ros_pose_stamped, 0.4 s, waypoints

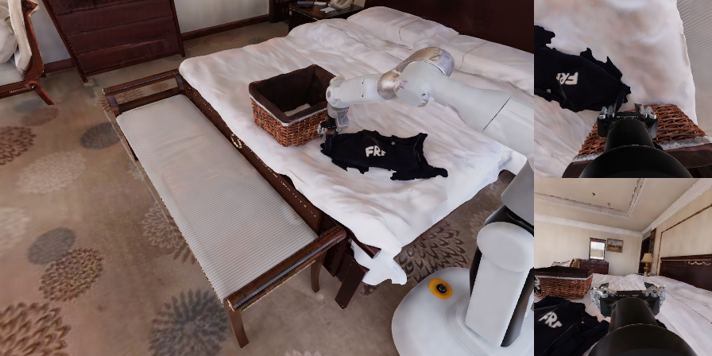R 416 -338 277, 99 -11 3, -11 -99 10, 101. L 715 164 99, 30 -21 -93, 39 92 -8, 55. Camera 11 915 884, 58 -36 -73, -53 -85 0
right_pose: {position: {x: 0.4156, y: -0.3385, z: 0.2770}, orientation: {x: 0.697, y: -0.002, z: 0.712, w: 0.077}}
right_gripper: {position: 0.1010}
left_pose: {position: {x: 0.7153, y: 0.1641, z: 0.0995}, orientation: {x: 0.190, y: 0.964, z: -0.075, w: 0.171}}
left_gripper: {position: 0.0553}

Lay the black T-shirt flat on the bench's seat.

left_pose: {position: {x: 0.7241, y: 0.1705, z: 0.0516}, orientation: {x: 0.317, y: 0.932, z: -0.057, w: 0.166}}
left_gripper: {position: 0.0550}
